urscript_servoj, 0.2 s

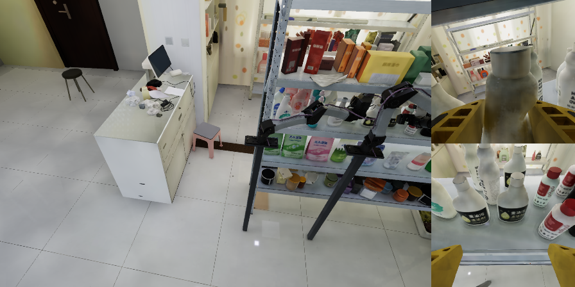R joints -92 81 55 -68 -60 -94, 136 -530 178, 86 0 -50, 0 -100 0, 94. L joints -74 166 149 21 -61 14, 319 -311 182, 97 -24 3, -23 -95 -19, 46. Camera -1119 448 1031, 72 10 -69, 14 -99 0
servoj([-1.5984, 1.4060, 0.9676, -1.1861, -1.0454, -1.6323]) # right
rq_move(1) # right
servoj([-1.3002, 2.9001, 2.6039, 0.3597, -1.0578, 0.2409]) # left
rq_move(132) # left

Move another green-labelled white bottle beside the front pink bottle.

servoj([-1.3199, 2.8541, 2.5061, 0.4701, -1.0673, 0.2454]) # left
rq_move(176) # left
